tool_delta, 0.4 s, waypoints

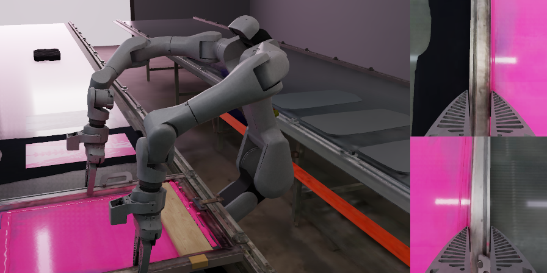R -418 752 1518, -18 98 -6, -35 -1 94, 43. L -174 755 1042, -15 99 -4, -35 -1 94, 45. Base. Camera 833, 0 34 94, 100 0 0

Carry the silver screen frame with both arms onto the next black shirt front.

R505430496501501496457 L503430498503502496456 B500500500
